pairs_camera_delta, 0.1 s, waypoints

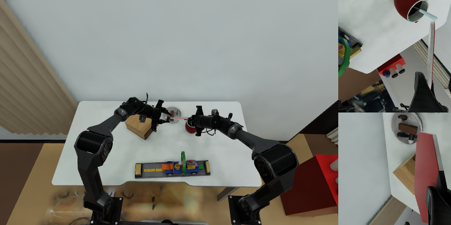R 111 36 926, -42 -6 90, -2 100 5, 5. L -7 27 921, 71 24 67, 26 -96 8, 30. Camera 1065, -1 -57 -82

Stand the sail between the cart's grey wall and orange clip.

R: position x=+14 y=+4 z=-15 rotation rx=-10.7 ry=-7.2 rz=+7.3 grip=-5 | L: position x=+22 y=-1 z=-9 rotation rx=-3.2 ry=+0.3 rz=-7.3 grip=+1
